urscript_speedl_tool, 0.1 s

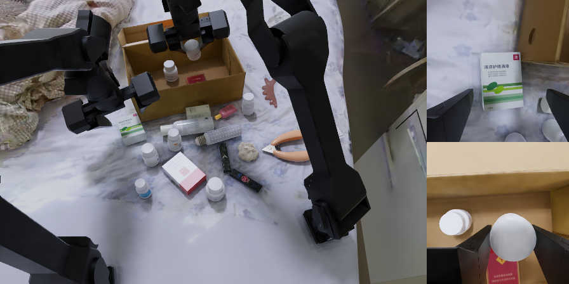R -55 456 575, 3 93 36, 97 -11 19, 34. L -200 483 374, 5 96 26, 91 -15 38, 72. Camera 552, 0 85 53, 100 0 0

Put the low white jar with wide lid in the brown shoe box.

speedl(in_tool([-0.039, -0.021, 0.132, 0.00, 0.00, 0.00]), a=5) # right
rq_move(166) # right
speedl(in_tool([-0.024, -0.016, 0.089, -0.02, 0.02, 0.07]), a=5) # left
rq_move(38) # left
